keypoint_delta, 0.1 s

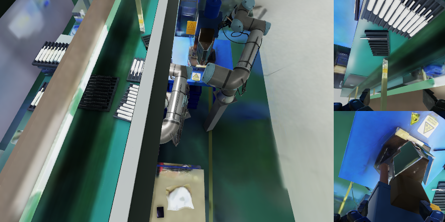R 442 897 1197, -18 88 45, -94 -1 -35, 87. L -88 878 996, -28 51 81, -94 3 -34, 88. Camera 1321, 0 89 46, 100 0 0

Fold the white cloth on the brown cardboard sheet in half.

L493506499495501492493505497
